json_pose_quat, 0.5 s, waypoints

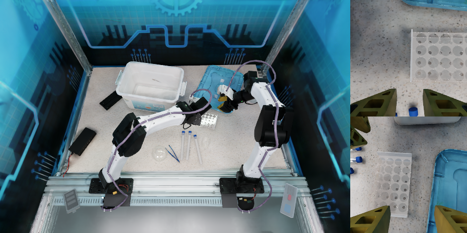R 382 -225 133, 14 68 -72, 98 -20 0, 40. L 326 -82 94, 48 -13 -86, -26 -97 0, 23. Camera -165 2 959, 50 0 -87, 0 -100 0
{"right": {"position": [0.382, -0.225, 0.133], "rotation": [0.235, -0.719, -0.585, -0.292], "gripper": 0.040}, "left": {"position": [0.326, -0.082, 0.094], "rotation": [0.035, 0.957, -0.126, 0.258], "gripper": 0.023}}

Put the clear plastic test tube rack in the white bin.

{"right": {"rotation": [0.235, -0.719, -0.586, -0.292]}, "left": {"position": [0.345, -0.097, 0.066], "rotation": [0.052, 0.951, -0.144, 0.270]}}
